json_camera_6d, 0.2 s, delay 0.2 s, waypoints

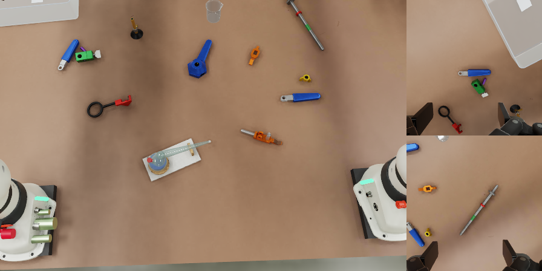R 340 -546 991, 1 42 91, 47 -80 37, 89. L -536 -414 974, 18 41 90, 40 -86 31, 89. Camera 1067, -2 -34 -94
{"right": {"position": [0.340, -0.546, 0.991], "rotation": [-0.881, -0.423, 0.211, 0.472, -0.801, 0.369], "gripper": 0.089}, "left": {"position": [-0.536, -0.414, 0.974], "rotation": [-0.898, -0.306, 0.316, 0.404, -0.859, 0.315], "gripper": 0.089}}

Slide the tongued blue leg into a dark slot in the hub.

{"right": {"position": [0.280, -0.545, 1.023], "rotation": [-0.973, -0.214, 0.083, 0.228, -0.863, 0.451], "gripper": 0.089}, "left": {"position": [-0.521, -0.407, 1.008], "rotation": [-0.968, -0.067, 0.240, 0.157, -0.912, 0.378], "gripper": 0.089}}
